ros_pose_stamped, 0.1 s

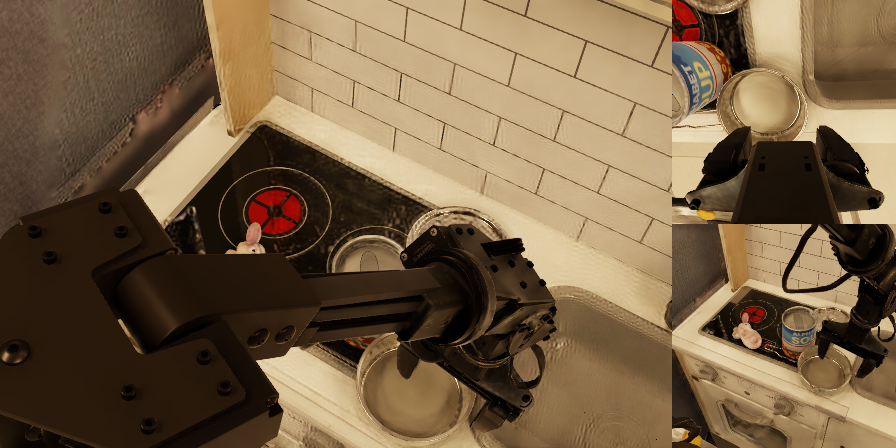R 271 -82 76, 0 14 -99, -5 -99 -14, 56. Camera 19 -152 640, 47 32 -82, 56 -83 0
pose: {position: {x: 0.2711, y: -0.0824, z: 0.0761}, orientation: {x: -0.997, y: 0.026, z: 0.001, w: 0.069}}
gripper: {position: 0.0560}

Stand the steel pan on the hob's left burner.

pose: {position: {x: 0.2723, y: -0.0938, z: 0.0559}, orientation: {x: -0.997, y: 0.033, z: 0.000, w: 0.064}}
